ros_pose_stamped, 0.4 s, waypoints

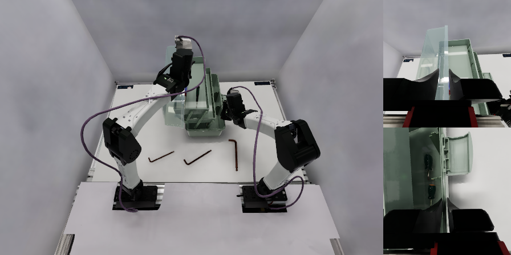R 412 -138 97, 74 16 -66, 0 -97 -24, 10. L 501 78 346, 96 3 -26, 1 -100 -9, 26. Camera -119 23 854, 51 2 -86, 0 -100 -2
right_pose: {position: {x: 0.4125, y: -0.1375, z: 0.0968}, orientation: {x: -0.908, y: 0.051, z: -0.400, w: 0.111}}
right_gripper: {position: 0.0096}
left_pose: {position: {x: 0.5014, y: 0.0775, z: 0.3458}, orientation: {x: -0.794, y: 0.023, z: -0.607, w: 0.038}}
left_gripper: {position: 0.0257}

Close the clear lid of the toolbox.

right_pose: {position: {x: 0.4125, y: -0.1375, z: 0.0968}, orientation: {x: -0.908, y: 0.051, z: -0.402, w: 0.108}}
right_gripper: {position: 0.0000}
left_pose: {position: {x: 0.4965, y: 0.0498, z: 0.3441}, orientation: {x: -0.794, y: 0.060, z: -0.598, w: 0.093}}
left_gripper: {position: 0.0121}
